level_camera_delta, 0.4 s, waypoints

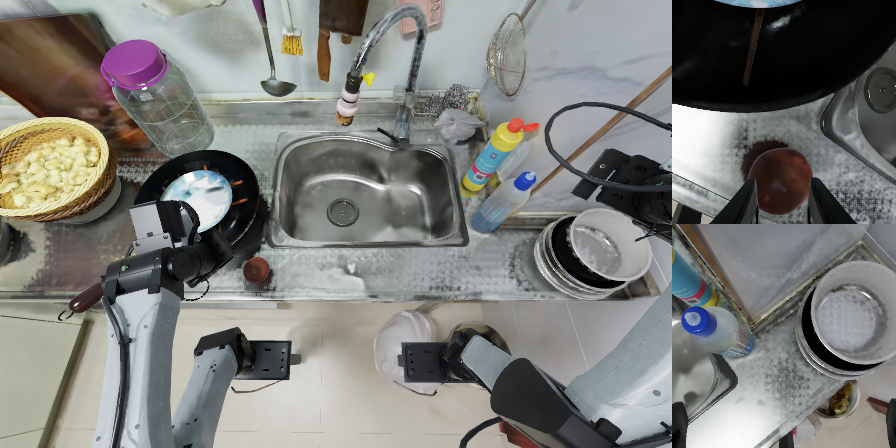R 404 375 207, 34 83 45, 79 0 -61, 98. L -254 577 205, 3 89 45, 78 -30 54, 26. Camera 709, -2 91 42, 100 2 0

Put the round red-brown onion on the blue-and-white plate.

R500500500500500500501 L527524476501554528501
